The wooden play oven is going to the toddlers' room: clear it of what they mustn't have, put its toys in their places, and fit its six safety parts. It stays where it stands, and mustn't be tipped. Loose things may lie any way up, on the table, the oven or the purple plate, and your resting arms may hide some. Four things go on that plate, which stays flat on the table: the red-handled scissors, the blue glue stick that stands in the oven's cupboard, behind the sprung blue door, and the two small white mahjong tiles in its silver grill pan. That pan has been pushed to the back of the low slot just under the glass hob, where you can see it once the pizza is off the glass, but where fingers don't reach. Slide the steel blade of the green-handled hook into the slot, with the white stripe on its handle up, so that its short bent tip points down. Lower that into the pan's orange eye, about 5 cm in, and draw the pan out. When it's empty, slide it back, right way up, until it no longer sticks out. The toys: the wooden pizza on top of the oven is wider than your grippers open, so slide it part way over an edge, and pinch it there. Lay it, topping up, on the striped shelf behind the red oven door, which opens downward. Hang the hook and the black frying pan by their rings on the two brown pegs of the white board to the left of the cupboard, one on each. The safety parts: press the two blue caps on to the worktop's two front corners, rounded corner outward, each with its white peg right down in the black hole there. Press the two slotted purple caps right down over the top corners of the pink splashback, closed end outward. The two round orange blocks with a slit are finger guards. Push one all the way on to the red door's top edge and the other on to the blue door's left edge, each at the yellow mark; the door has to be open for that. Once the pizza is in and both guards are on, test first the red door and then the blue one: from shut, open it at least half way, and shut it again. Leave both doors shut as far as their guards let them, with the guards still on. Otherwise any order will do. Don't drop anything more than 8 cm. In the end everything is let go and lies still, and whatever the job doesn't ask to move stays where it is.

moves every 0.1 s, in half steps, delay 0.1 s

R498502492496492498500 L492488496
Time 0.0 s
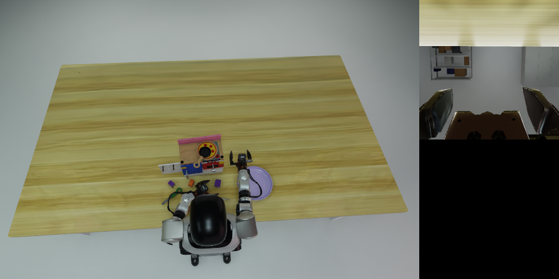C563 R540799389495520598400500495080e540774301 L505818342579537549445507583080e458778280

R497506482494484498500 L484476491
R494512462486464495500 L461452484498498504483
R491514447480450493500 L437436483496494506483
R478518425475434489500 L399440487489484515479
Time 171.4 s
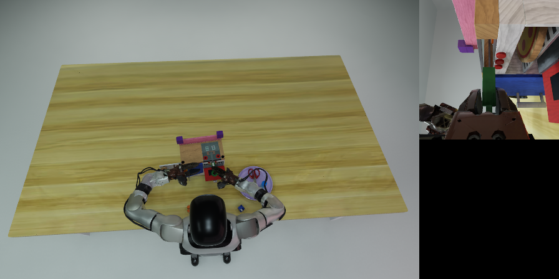C563 R500778353414500551500600500013e567756301 L488752345597497526487408538028e426742299

R500502492
R503502482
R503502476
R506502468
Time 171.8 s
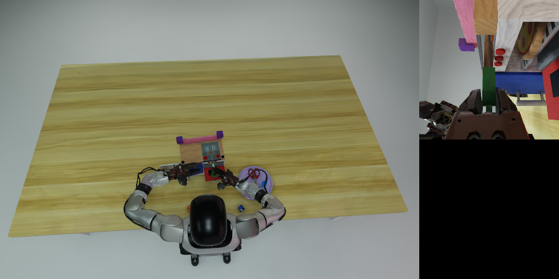C563 R501778351414500551500600501013e568756299 L488752345597497526487408538028e426742299

R506502464
R504502460
R504502460
R504500460
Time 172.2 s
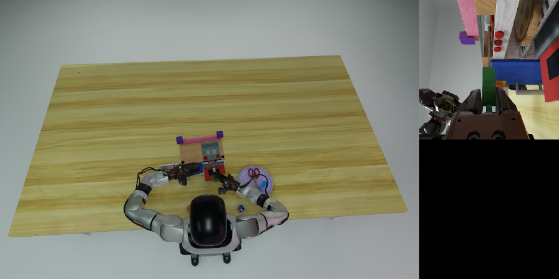C563 R502778344414500551500600501013e571755295 L488752345597497526487408538028e426742299

R504500460
R504500462
R504500464
R504498468
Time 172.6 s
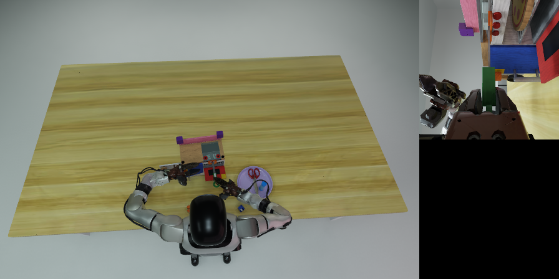C563 R503779338414501551501600500013e573754291 L488752345597497526487408538028e426742299

R501498470
R501498480
R498500490
R498500496
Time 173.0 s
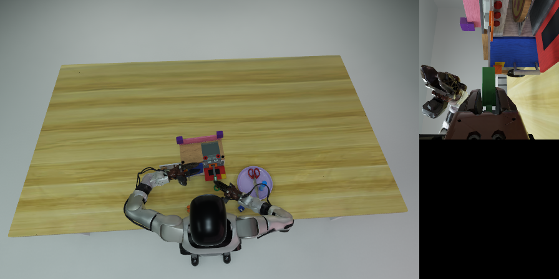C563 R503778335414500551501600500013e574753289 L488752345597497526487408538028e426742299

R498500496
R500500496
R500502496
R500502496
hold
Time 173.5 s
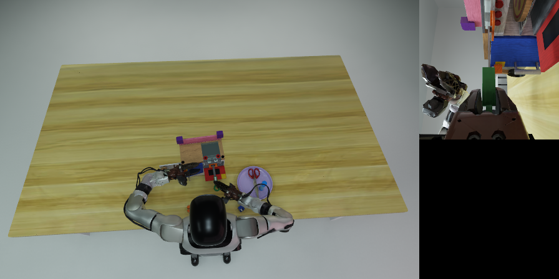C563 R503778334414500551501600501013e574753289 L488752345597497526487408538028e426742299

hold
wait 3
R500502492
R501502486
R503500482
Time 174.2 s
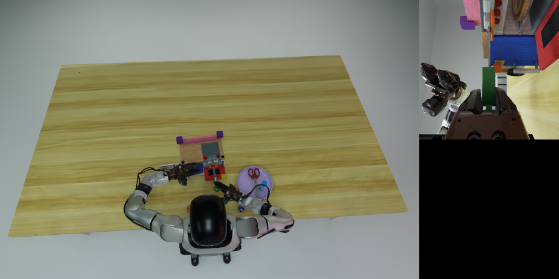C563 R503779333414501551501600500013e574753288 L488752345597497526487408538028e426742299

R503498482
R501498488
R498498494
R498496500
